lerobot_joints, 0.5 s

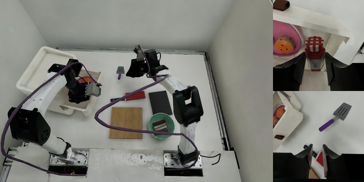R joints 23 118 90 -9 -32 13, 460 -3 156, 41 75 -53, 57 -66 -49, 21. L joints -9 93 80 -75 9 77, 286 263 158, -1 -17 -99, -100 -6 2, 43. Camera -89 -42 963, 47 0 -88, 3 -100 2
{"right_j1.pos": 23.3, "right_j2.pos": 118.2, "right_j3.pos": 90.4, "right_j4.pos": -9.2, "right_j5.pos": -32.4, "right_j6.pos": 13.1, "right_grip.pos": 23, "left_j1.pos": -9.5, "left_j2.pos": 93.4, "left_j3.pos": 80.2, "left_j4.pos": -75.3, "left_j5.pos": 9.4, "left_j6.pos": 77.2, "left_grip.pos": 48}

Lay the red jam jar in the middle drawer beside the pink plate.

{"right_j1.pos": 23.3, "right_j2.pos": 118.2, "right_j3.pos": 90.4, "right_j4.pos": -9.2, "right_j5.pos": -32.4, "right_j6.pos": 13.1, "right_grip.pos": 23, "left_j1.pos": -9.5, "left_j2.pos": 94.5, "left_j3.pos": 71.5, "left_j4.pos": -64.1, "left_j5.pos": 9.6, "left_j6.pos": 77.1, "left_grip.pos": 32}
